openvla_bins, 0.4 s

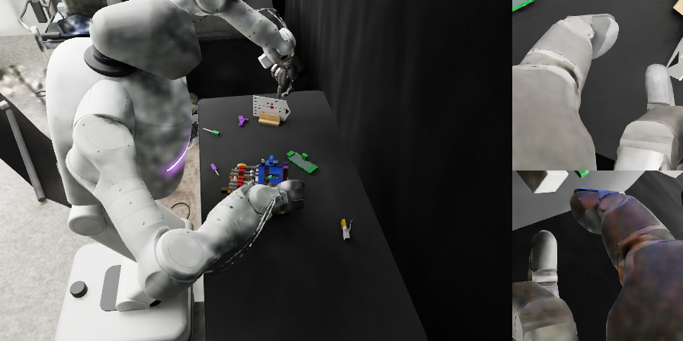R 95 58 1182, 1 5 100, -100 -9 1, 21, tips -44 -80 196, -42 -107 196, -24 -78 97, -5 -82 91, 16 -87 80. L 99 -299 1503, -34 82 46, 45 -29 85, 30, tips -46 76 197, -45 114 197, -25 77 99, -5 79 94, 14 83 85. Camera 1058, 0 -69 -73

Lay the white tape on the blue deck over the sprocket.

128 128 128 128 128 128 64 128 128 128 128 128 128 128 128 128 128 128 128 128 128 128 131 124 140 134 126 126 80 128 128 128 128 128 128 128 128 128 128 128 128 128 128 128
